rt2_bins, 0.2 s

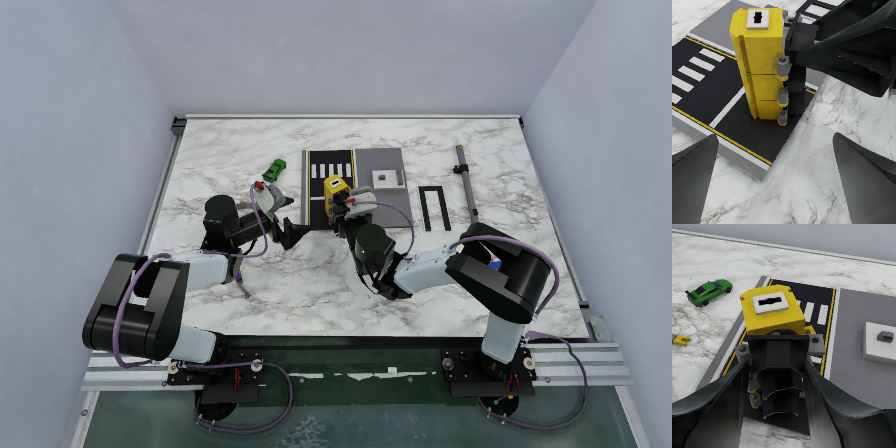R 351 14 131, 96 26 -2, 26 -96 3, 38. L 325 122 126, 53 -84 -12, -84 -54 1, 85. Camera -108 40 840, 49 -1 -87, -1 -100 0

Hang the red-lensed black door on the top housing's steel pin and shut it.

0 129 128 128 129 127 141 255 128 128 128 128 128 128 1
